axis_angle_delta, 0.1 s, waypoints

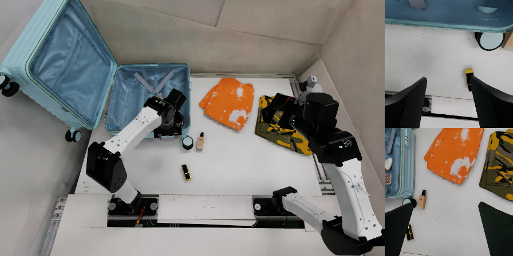R 252 -235 353, 87 16 -46, 1 -95 -31, 95. L 263 161 162, 30 8 -95, 12 -99 -4, 62. Camera -168 52 955, 51 1 -86, 0 -100 0

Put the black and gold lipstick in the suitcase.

right position: 0.0 0.0 0.0; rotation: -0.21 -0.81 -0.55 0.1
left position: -7.6 -5.2 -4.3; rotation: 0.07 -0.68 0.73 14.9; gripper: 6.0
